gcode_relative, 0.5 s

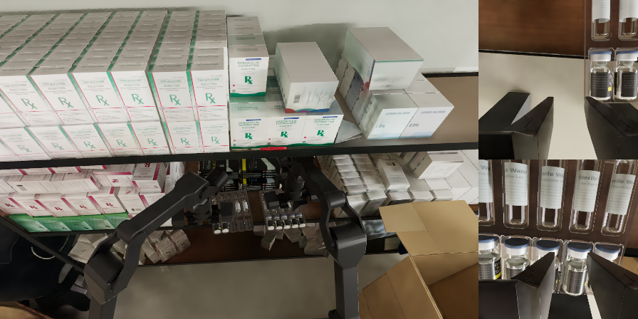R 392 -242 70, -11 -3 -99, 12 -99 2, 23. L 345 56 96, 12 2 -99, 6 -100 -1, 23. Camera -44 -36 853, 66 -4 -75, -6 -100 0

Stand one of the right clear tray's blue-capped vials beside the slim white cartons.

T1 G91 G1 X-0.7 Y-11.7 Z-3.0 A-1.3 B2.6 C-1.3 S23.9
T2 G91 G1 X7.4 Y-8.8 Z-6.6 A-0.1 B1.8 C0.3 S23.3
